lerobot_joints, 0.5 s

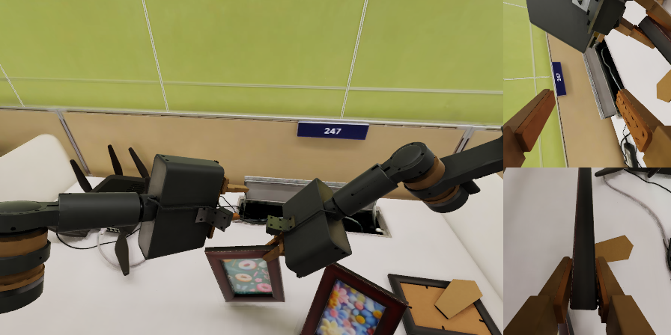R joints 48 79 123 94 17 20 -97, 508 -35 209, 6 64 -76, 100 -8 1, 14. L joints -34 65 7 -122 -38 43 13, 538 24 306, 51 -74 -44, -32 31 -90, 46. Base. Camera 227 -3 597, 82 0 -57, -1 -100 -1
{"right_j1.pos": 48.5, "right_j2.pos": 79.4, "right_j3.pos": 122.9, "right_j4.pos": 94.1, "right_j5.pos": 17.0, "right_j6.pos": 19.6, "right_j7.pos": -96.8, "right_grip.pos": 19, "left_j1.pos": -34.0, "left_j2.pos": 65.5, "left_j3.pos": 6.8, "left_j4.pos": -121.8, "left_j5.pos": -38.2, "left_j6.pos": 43.3, "left_j7.pos": 13.1, "left_grip.pos": 64, "forward.pos": 0.0, "left.pos": 0.0, "turn_left.pos": 0.0}

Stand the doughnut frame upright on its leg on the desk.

{"right_j1.pos": 34.4, "right_j2.pos": 77.8, "right_j3.pos": 121.2, "right_j4.pos": 69.6, "right_j5.pos": 19.6, "right_j6.pos": 54.8, "right_j7.pos": -89.6, "right_grip.pos": 0, "left_j1.pos": -17.2, "left_j2.pos": 63.0, "left_j3.pos": 1.0, "left_j4.pos": -122.9, "left_j5.pos": -22.3, "left_j6.pos": 28.0, "left_j7.pos": 12.2, "left_grip.pos": 62, "forward.pos": 0.0, "left.pos": 0.0, "turn_left.pos": 0.0}
